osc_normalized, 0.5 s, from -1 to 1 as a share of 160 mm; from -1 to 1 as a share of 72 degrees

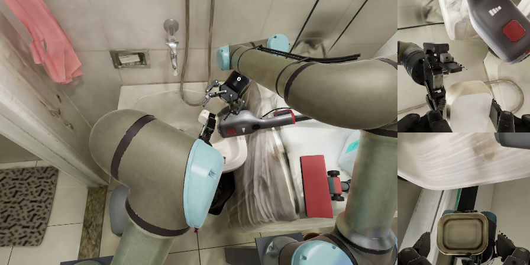R 502 -132 123, -65 65 -39, -63 -75 -22, 88. L 477 -112 112, 92 -35 -18, -8 26 -96, 59. Camera 80 6 757, 48 -10 -87, -11 -99 6

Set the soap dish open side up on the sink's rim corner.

[-0.093, 0.096, -0.057, 0.002, 0.000, 0.000, -0.08, 0.000, 0.000, 0.000, 0.000, 0.000, 0.000, 0.55]
